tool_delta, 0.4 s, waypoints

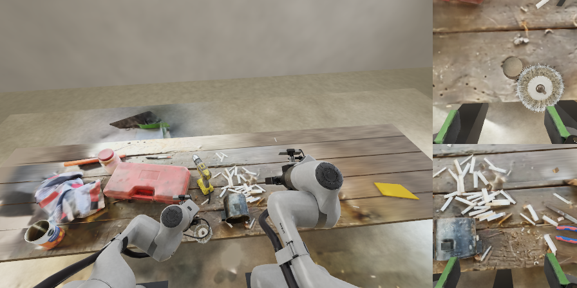R 263 694 408, -4 88 48, 100 1 6, 85. L -162 927 310, -4 97 26, 100 1 9, 86. Camera 1083, -1 74 67, 100 1 0

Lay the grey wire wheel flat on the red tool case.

L467573585499494498500
